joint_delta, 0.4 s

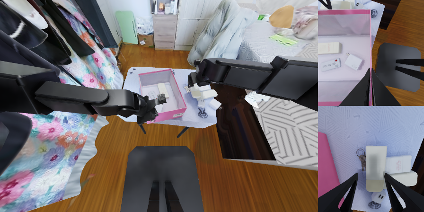R joints -67 38 88 -97 -84 -51 60, 596 -194 60, 22 3 -97, 12 -99 0, 63. L joints 69 -42 -105 128 62 13 -43, 387 37 95, 12 -55 -82, -98 -20 -1, 2. Torso joints 120. Base. Camera 220 24 472, 49 0 -87, 0 -100 0

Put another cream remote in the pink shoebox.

R499506498500500500500501 L500500500500500500500498 B500500500
